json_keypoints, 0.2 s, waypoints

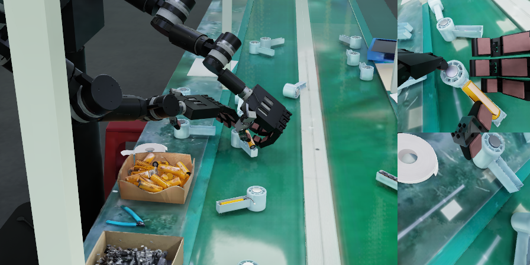R 361 172 65, -34 88 -34, 81 9 -58, 117, tips -37 84 167, 69 211 227, 67 239 203, 75 255 167. L 587 154 44, -6 -50 -86, -59 -68 44, 9, tips -16 -100 155, -29 -128 146, -40 -123 103, -39 -142 78. Camera 656 -1761 949, -12 90 -42, 99 13 0
{"right": {"points": [401.4, 67.0, 105.8, 305.2, 166.2, 104.6, 416.6, 178.6, 25.8], "thumb": [-37.3, 84.2, 167.2], "index": [68.9, 210.5, 227.0], "middle": [66.6, 238.8, 202.6], "ring": [75.4, 255.0, 166.9]}, "left": {"points": [594.5, 213.8, 147.2, 578.6, 143.6, 50.1, 596.0, 163.6, 37.2], "thumb": [-16.4, -100.4, 154.8], "index": [-28.8, -127.9, 145.8], "middle": [-39.7, -123.2, 102.9], "ring": [-38.5, -141.9, 78.1]}}

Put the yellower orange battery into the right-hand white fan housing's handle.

{"right": {"points": [401.5, 66.9, 105.9, 305.3, 166.1, 104.7, 416.7, 178.5, 25.9], "thumb": [-37.3, 84.5, 166.8], "middle": [66.1, 238.7, 202.6], "ring": [74.6, 255.2, 167.2]}, "left": {"points": [592.8, 213.0, 146.0, 577.1, 142.6, 49.1, 593.7, 161.9, 36.5], "thumb": [-16.9, -100.2, 155.2], "index": [-28.8, -127.8, 145.7], "middle": [-39.8, -122.6, 102.4], "ring": [-38.6, -141.5, 77.8]}}
